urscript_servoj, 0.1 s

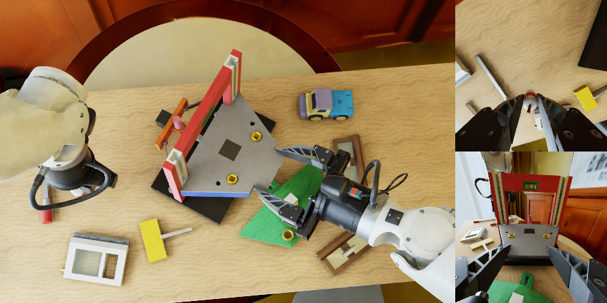R joints -88 -51 39 -67 29 -35 19, 339 -87 159, 56 79 -25, 81 -58 1, 67. L joints 18 -58 36 -69 -113 46 17, 360 225 128, -12 5 -99, -45 -90 0, 22. Camera 110 14 1064, 29 -4 -96, -12 -99 0
servoj([-1.5285, -0.8949, 0.6756, -1.1704, 0.5011, -0.6130, 0.3338]) # right
rq_move(41) # right
servoj([0.3197, -1.0103, 0.6311, -1.2123, -1.9707, 0.8088, 0.3018]) # left
rq_move(185) # left

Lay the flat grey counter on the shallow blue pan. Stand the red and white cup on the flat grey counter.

servoj([-1.5307, -0.8932, 0.6758, -1.1697, 0.5029, -0.6163, 0.3351]) # right
rq_move(7) # right
rq_move(255) # left
